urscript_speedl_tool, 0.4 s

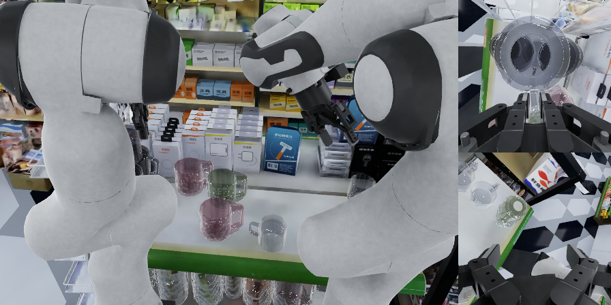R 256 502 753, 53 79 -30, 37 -54 -76, 85. L -229 561 893, 1 100 -1, -7 1 100, 13. Camera 838, 0 58 82, 100 0 0

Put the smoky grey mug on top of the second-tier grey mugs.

speedl(in_tool([0.000, -0.002, 0.000, 0.00, 0.02, -0.01]), a=5) # right
rq_move(0) # right
speedl(in_tool([0.000, 0.001, 0.001, 0.00, 0.00, 0.00]), a=5) # left
rq_move(255) # left
